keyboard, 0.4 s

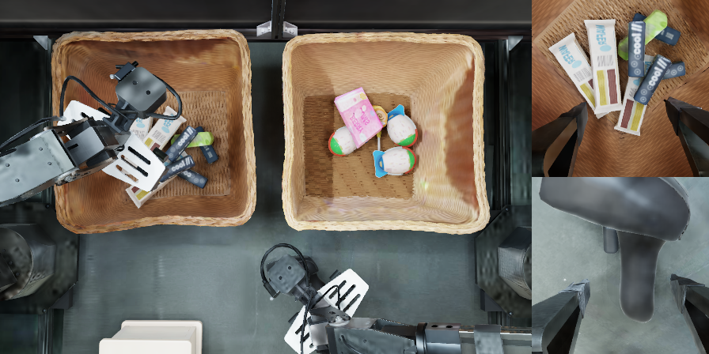R 99 753 -183, -1 100 1, 70 0 71, 63. L -193 643 79, 13 97 19, 81 1 -59, 63. Camera 801, 0 100 5, 100 0 0

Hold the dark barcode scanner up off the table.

R> f20
